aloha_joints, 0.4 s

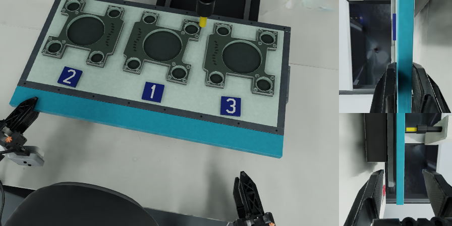R joints 38 -34 -7 -38 -59 -18 -14, 208 -154 115, 92 40 -1, 1 1 100, 45. L joints 23 61 9 -3 38 -27 26, 271 260 113, 94 -35 -1, -1 0 -100, 14. Camera 70 -55 682, 39 9 -92, 21 -98 0
[0.403, 1.065, 0.164, -0.051, 0.662, -0.465, 0.446, 0.16, 0.664, -0.593, -0.131, -0.660, -1.023, -0.321, -0.239, 0.53]

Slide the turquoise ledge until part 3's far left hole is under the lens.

[0.419, 1.118, 0.198, 0.108, 0.639, -0.582, 0.522, 0.00, 0.664, -0.593, -0.131, -0.660, -1.023, -0.321, -0.239, 0.54]
